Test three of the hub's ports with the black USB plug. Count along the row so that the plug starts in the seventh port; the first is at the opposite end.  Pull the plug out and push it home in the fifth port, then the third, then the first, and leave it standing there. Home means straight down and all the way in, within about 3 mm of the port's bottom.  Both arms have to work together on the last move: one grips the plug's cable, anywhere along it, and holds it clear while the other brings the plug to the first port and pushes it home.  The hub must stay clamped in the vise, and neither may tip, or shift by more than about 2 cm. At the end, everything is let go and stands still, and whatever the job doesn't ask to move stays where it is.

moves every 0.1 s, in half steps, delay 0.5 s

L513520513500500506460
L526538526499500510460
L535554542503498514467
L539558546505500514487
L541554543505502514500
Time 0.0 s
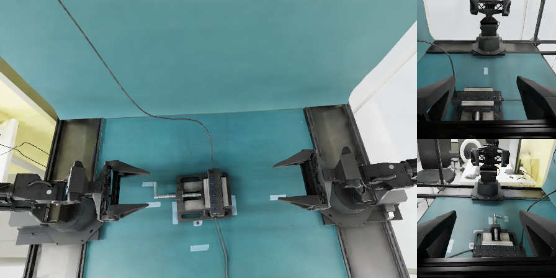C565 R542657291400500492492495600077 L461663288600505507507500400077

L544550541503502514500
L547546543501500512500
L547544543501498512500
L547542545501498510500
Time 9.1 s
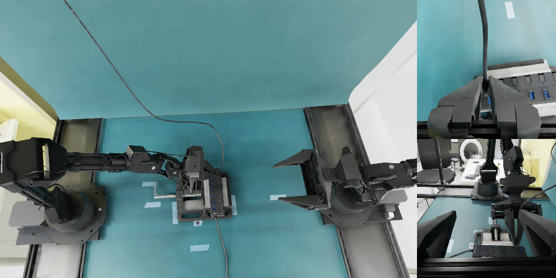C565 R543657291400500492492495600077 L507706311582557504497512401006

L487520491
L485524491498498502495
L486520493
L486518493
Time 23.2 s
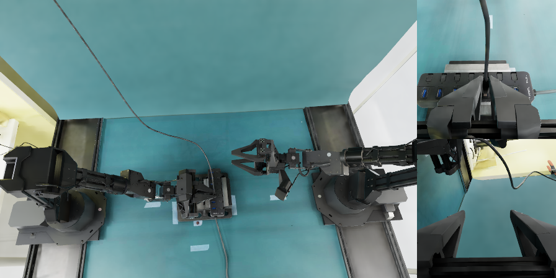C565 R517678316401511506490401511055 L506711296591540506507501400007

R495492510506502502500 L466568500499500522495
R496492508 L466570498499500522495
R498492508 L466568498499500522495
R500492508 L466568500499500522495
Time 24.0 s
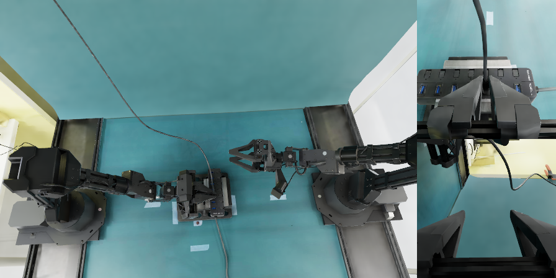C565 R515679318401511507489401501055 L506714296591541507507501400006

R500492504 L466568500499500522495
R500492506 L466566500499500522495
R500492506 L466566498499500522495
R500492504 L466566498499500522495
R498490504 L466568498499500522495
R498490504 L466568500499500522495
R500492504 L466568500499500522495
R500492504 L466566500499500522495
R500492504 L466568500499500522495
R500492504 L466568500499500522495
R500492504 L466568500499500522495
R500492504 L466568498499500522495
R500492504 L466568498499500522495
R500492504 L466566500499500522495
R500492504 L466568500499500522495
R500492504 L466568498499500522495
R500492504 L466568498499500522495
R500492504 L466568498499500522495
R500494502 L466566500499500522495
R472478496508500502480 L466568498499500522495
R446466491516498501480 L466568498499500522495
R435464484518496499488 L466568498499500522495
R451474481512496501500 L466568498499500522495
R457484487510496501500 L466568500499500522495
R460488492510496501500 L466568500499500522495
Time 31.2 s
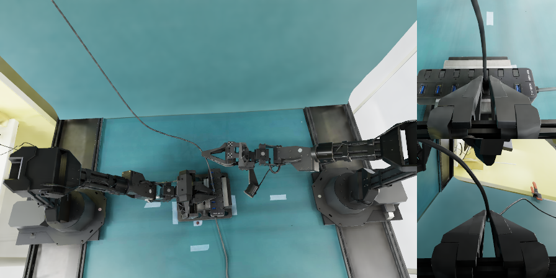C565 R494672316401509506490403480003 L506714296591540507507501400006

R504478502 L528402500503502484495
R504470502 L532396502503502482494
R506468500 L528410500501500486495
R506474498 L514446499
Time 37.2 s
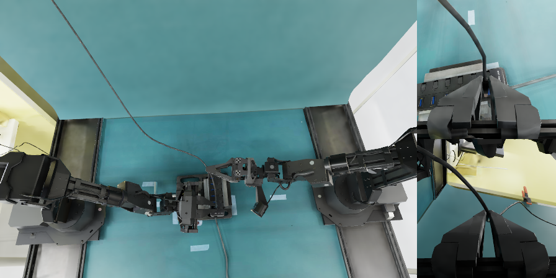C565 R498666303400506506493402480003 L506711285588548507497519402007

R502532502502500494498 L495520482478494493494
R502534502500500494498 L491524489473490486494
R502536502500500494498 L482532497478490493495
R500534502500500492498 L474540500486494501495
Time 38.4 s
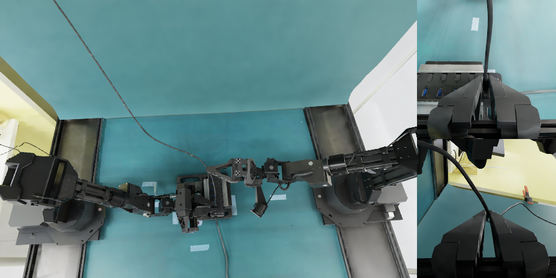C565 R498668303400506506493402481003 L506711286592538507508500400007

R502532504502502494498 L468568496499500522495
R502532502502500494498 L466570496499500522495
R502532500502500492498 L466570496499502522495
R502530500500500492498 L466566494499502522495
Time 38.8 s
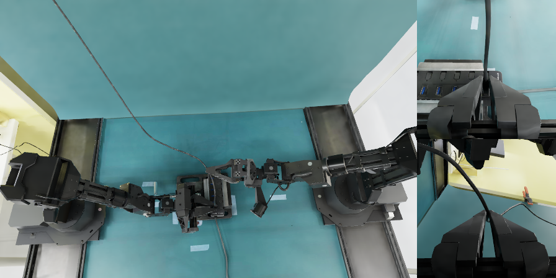C565 R498668303400506505493402480003 L506712286592537507508499400007

R502530500500500492498 L466566496499502522495
R502528500500500494498 L466566496499502522495
R502528500500500494498 L466566496499500522495
R502528500500500494498 L466568496499500522495
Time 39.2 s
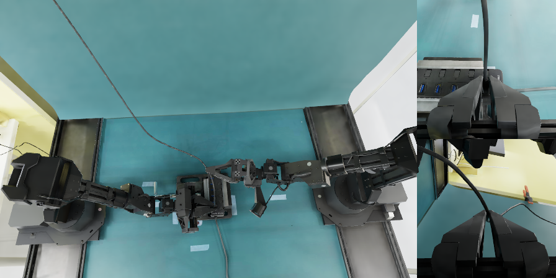C565 R498669303400506506493402480003 L506713286592538507508499400007

R504528500500500492498 L466566496499502522495
R504530500500500492498 L466566494499502522495
R502528500500500494498 L466566496499502522495
R502528500500500494498 L466568496499500522495
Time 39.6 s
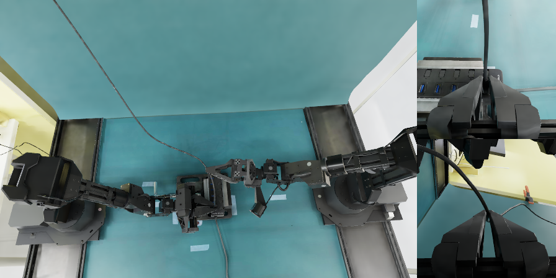C565 R498669303400506506493402480003 L506713286592538507508499400007

R502528500500500494498 L466568496501502522495
R504528500502500492498 L466566494501502522495
R504530500500500492498 L466566494499502522495
R502528500500500494498 L466566494499502522495
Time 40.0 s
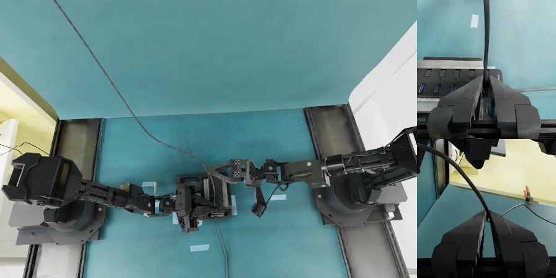C565 R498669303400507506492402480003 L506713286592538507508499400007

R502526500500500494498 L466568496499502522495
R504526500500500494498 L466568496501502522495
R502528500502500492498 L466568496501500522495
R502528500500500494498 L466568496501500522495
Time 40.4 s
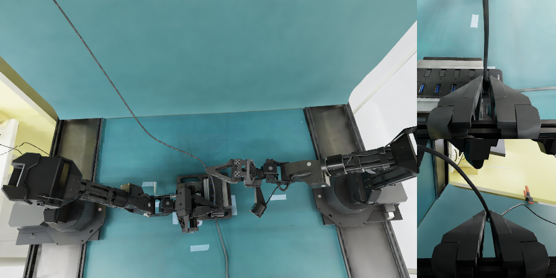C565 R498669303400506506492402480003 L506713286592538507508499400007

R502528500500500494498 L466566494499502522495
R502524500500500494498 L466566496499502522495
R502528500500500492498 L466566496499502522495
R502528500500500492498 L466566496501502522495
R502526500500500494498 L466566494501502522495
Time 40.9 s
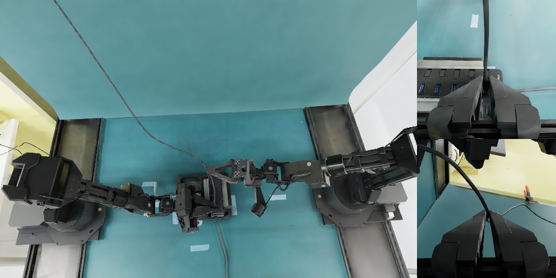C565 R498669303400507506492402480003 L506713286592538507508499400007

R502526498502498494498 L466566494499502522495
R502524500 L466566496499502522495
R502526500500500494498 L466566496499500522495
R502526502500500494498 L466566496501500522495
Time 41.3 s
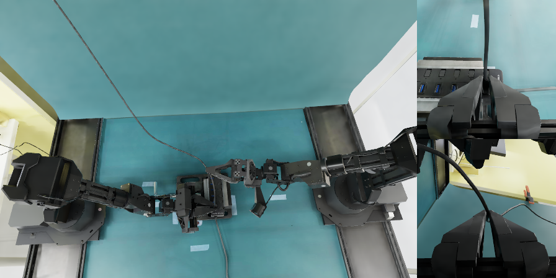C565 R498669303400507506492402480003 L506713286592538507508499400007

R502526502500502494498 L466566494501502522495
R502526502500500494498 L466566494499502522495
R504526502500500494498 L466566494499502522495
R502524500 L466566496501502522495
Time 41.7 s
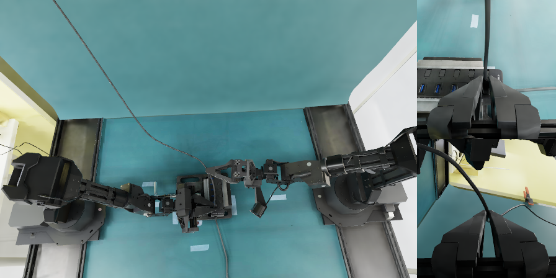C565 R498669303400507506492402480003 L506713286592538507508499400007

R504528502500500494498 L478538497501502514495
R504528502500500494498 L492510498502502506495
R502526502500500494498 L504484498504502498495
R502528504500502494498 L504488498
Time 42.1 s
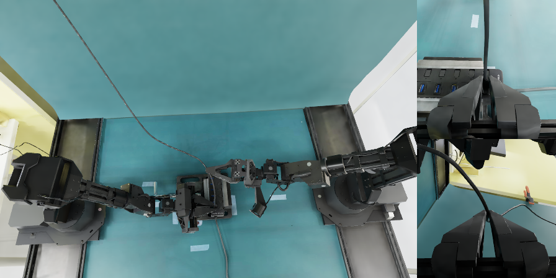C565 R498669303400507506492402480003 L506713286592538507508499400007

R502528504500502494533 L500486498502500500522
R502528502502500492533 L500480498502500498522
R512524503502500492532 L494470498500500498524
R522520503502500494513 L486462499500500496510
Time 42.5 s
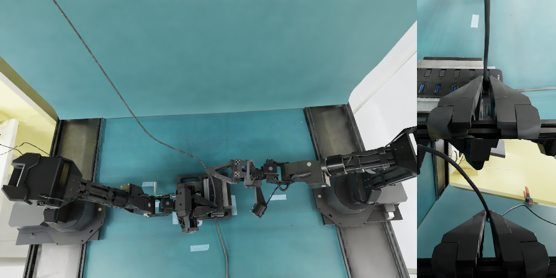C565 R498669303400506506493402480003 L506713286592538507508499400007

R550508505502500494509 L466452498500500496517
R570496506502500496505 L448446497502502498513
R558498508 L458456497500502498507
R551502511 L462462496
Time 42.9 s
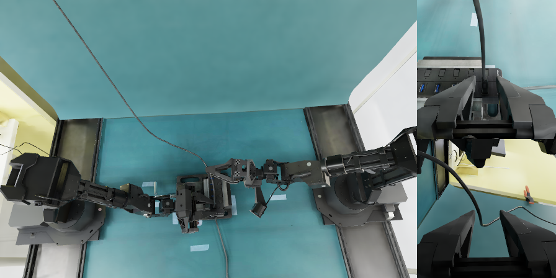C565 R498669303400507506492402481034 L506713285592539507508500400028

R549508511500502494500 L462468498
R551506511 L462466498
R544508509 L468472498
R533510510 L474478498
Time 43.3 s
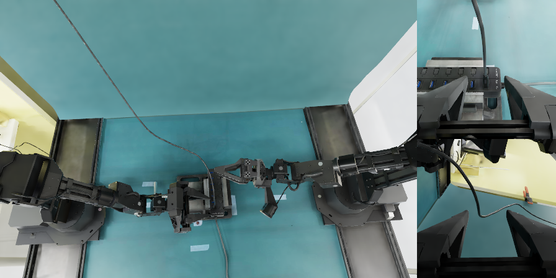C565 R505668302400507505492402480046 L500706285592539507507500400046

R526516508500502494500 L480480499
R520516507500502494500 L484482499
R518518507500502494500 L484484501
R516518507500502494500 L486486499
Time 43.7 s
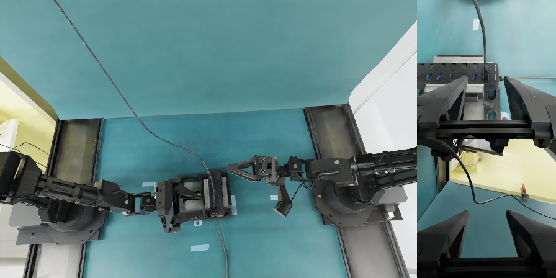C565 R513665303400507505492402480046 L494701285592538506507500400046

R515518509500502494500 L486488499
R515520509500502492500 L486488499
R511520509500502494500 L490490499
R506524506500502494500 L494494500
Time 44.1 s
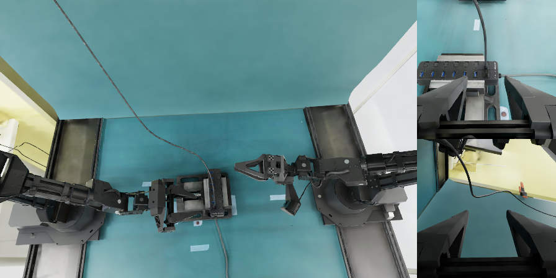C565 R518663303400506505493402480046 L490699284592538507507500400046

R502524506500500494500 L498496502
R502524506500500494500
R502524506500502494500
R502524506500502494500
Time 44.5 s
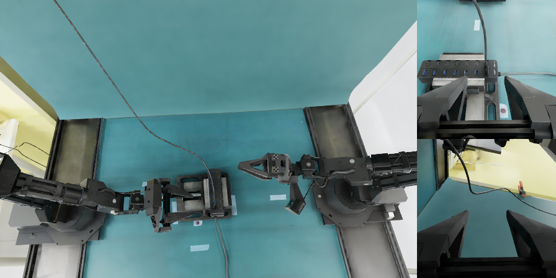C565 R520662304400506505493402480046 L488697284592538507507500400046

R500522504500502494500
R500524504500502494500
R500524504500500494500
R500524504500500494500
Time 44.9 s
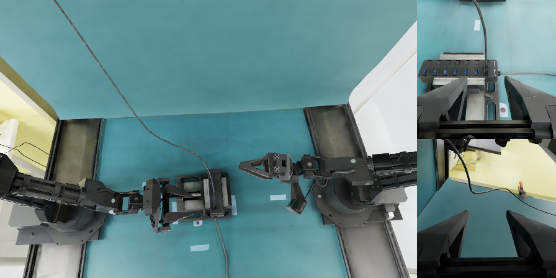C565 R520662304400506505493402480046 L488696284592538507507500400046

R500524504502500492500
R500524506500502494500
R500522506500502494500
R500522506500502494500
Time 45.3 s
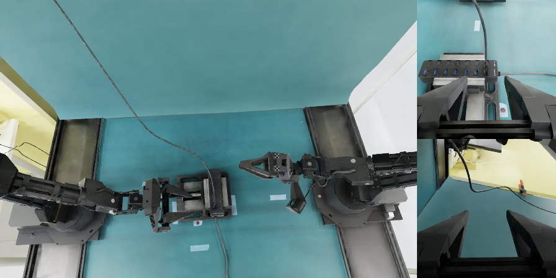C565 R521662304400506506493402480046 L488696284592538507507500400046

R500522504502502494500
R500522504502502494500
R500524504500500494500
R500522504500500494500
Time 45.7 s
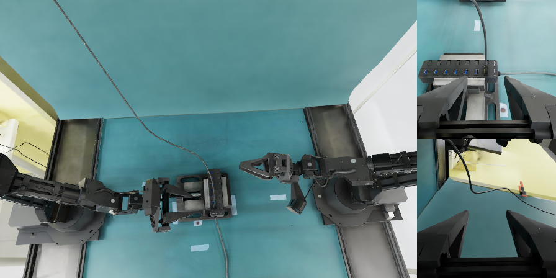C565 R521662304400507505493402480046 L488696284592538507507500400046

R500522504500500494500
R500522506500502494500
R500522506500502494500
R500522506500502494500
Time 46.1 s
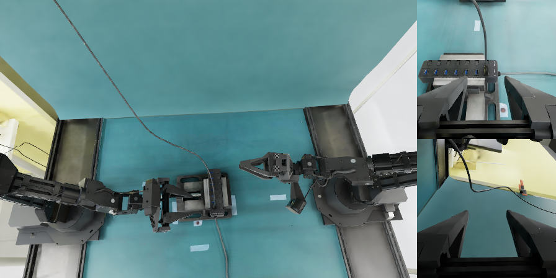C565 R521662304400507506492402480046 L488696284592538507507500400046

R500522504500502494500
R500522504500502494500
R500522504502502494500
R500522504502500494500
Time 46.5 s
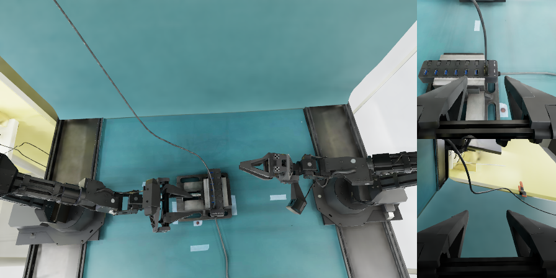C565 R520662304400507505493402480046 L488696284592538507507500400046

R500522504500500494500
R500522504500500494500
R500522504500502494500
R500522506500502494500
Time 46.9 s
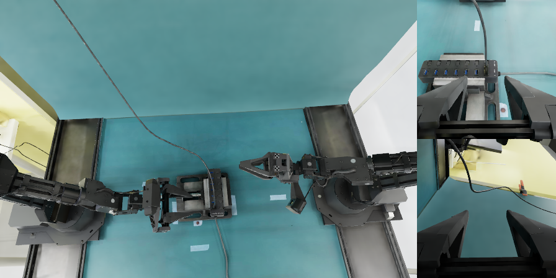C565 R521662304400506506492402481046 L488696284592538507507500400046

R500522504500502494500
R500522504500500494500
R500522504502500494500
R500524504502502494500
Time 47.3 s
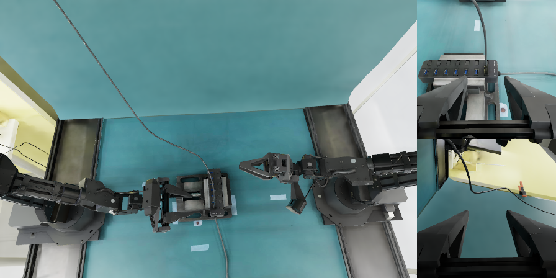C565 R521662304400507505493402480046 L488696284592538507507500400046

R500522506500502494500
R500524504500502494500
R500524504500500494500
R500524502500500494500
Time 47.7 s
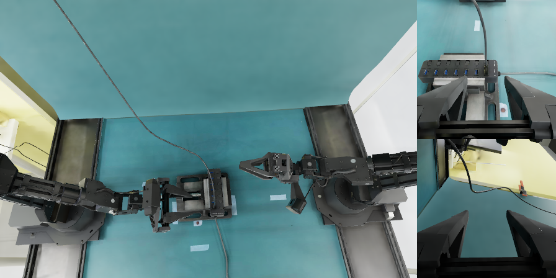C565 R521662304400507505493402480046 L488696284592538507507500400046

R500524504500500494500
R500524504500502494500
R500524504500502494500
R500524504500502494500
